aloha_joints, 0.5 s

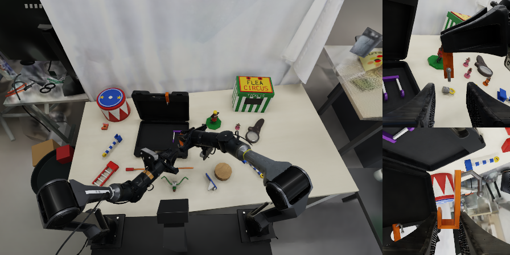R joints 26 89 -51 86 24 92, 322 -14 215, 45 73 -52, -77 61 19, 20. L joints -56 87 -20 -21 -52 -10, 255 28 191, 75 -62 -23, -53 -77 34, 32. Camera -112 -33 950, 54 -3 -84, -5 -100 0
[-0.969, 1.514, -0.349, -0.371, -0.899, -0.183, 0.32, 0.445, 1.555, -0.893, 1.501, 0.422, 1.612, 0.21]

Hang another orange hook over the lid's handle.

[-0.969, 1.514, -0.349, -0.371, -0.899, -0.183, 0.33, 0.456, 1.533, -0.873, 1.558, 0.406, 1.608, 0.10]
